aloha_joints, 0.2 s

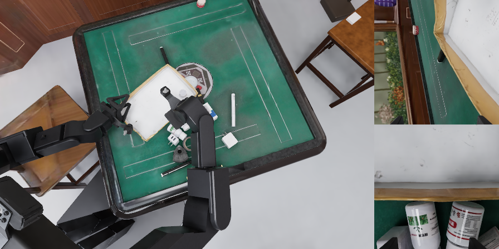R joints -47 15 48 -73 -60 39 89, 458 -21 118, -7 34 -94, 98 -17 -13, 45. L joints 0 -26 -31 118 -50 -24 -45, 395 162 127, 95 0 -32, -32 -10 -94, 48. Camera 292 -211 926, 20 16 -97, 60 -80 -1
[-0.006, -0.450, -0.534, 2.068, -0.881, -0.413, -0.778, 0.48, -0.825, 0.265, 0.842, -1.280, -1.045, 0.672, 1.561, 0.45]

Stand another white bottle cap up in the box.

[-0.006, -0.450, -0.534, 2.068, -0.881, -0.413, -0.778, 0.48, -0.898, 0.303, 0.998, -1.274, -1.119, 0.666, 1.554, 0.46]
